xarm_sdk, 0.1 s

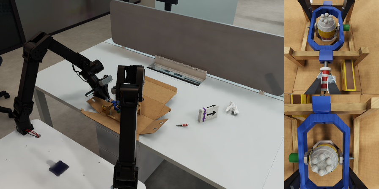R 350 -27 55, 0 37 -93, 100 -1 0, 60. L 351 96 59, -2 -81 -59, -100 2 0, 9. Camera -411 -663 833, 67 48 -57, 58 -81 0
right.set_servo_cartesian([350.3, -26.9, 55.3, 179.9, -21.5, 89.6])
right.set_gripper_position(579)
left.set_servo_cartesian([351.0, 96.2, 59.3, 179.6, -53.7, -91.0])
left.set_gripper_position(90)

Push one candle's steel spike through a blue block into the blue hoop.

right.set_servo_cartesian([350.4, -26.8, 55.3, 179.9, -21.5, 89.6])
right.set_gripper_position(486)
left.set_servo_cartesian([352.6, 91.1, 59.7, 180.3, -53.5, -91.9])
left.set_gripper_position(5)
